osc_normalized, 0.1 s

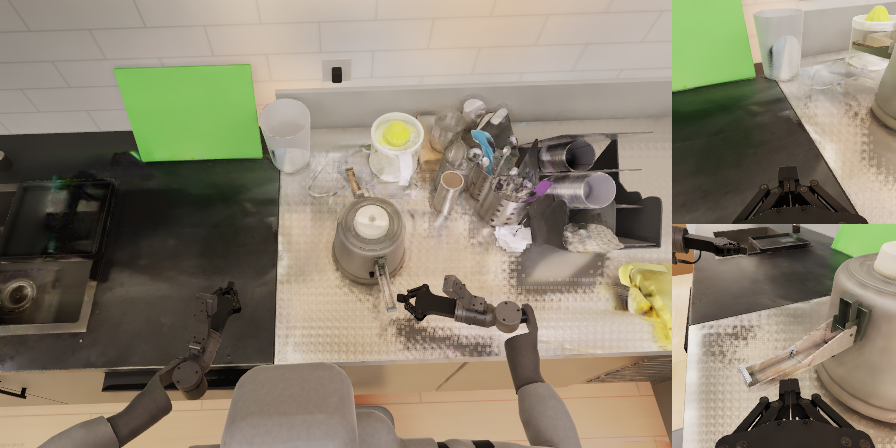R 385 -203 112, 31 93 -21, 95 -31 0, 0. L 432 216 125, 94 -25 -22, -25 -97 0, 0. Camera 4 -46 1222, 47 0 -88, -3 -100 -1

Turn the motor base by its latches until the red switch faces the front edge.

[-0.005, 0.013, 0.000, 0.013, -0.005, -0.004, 1.00, 0.001, 0.000, 0.002, 0.000, 0.000, 0.000, 1.00]
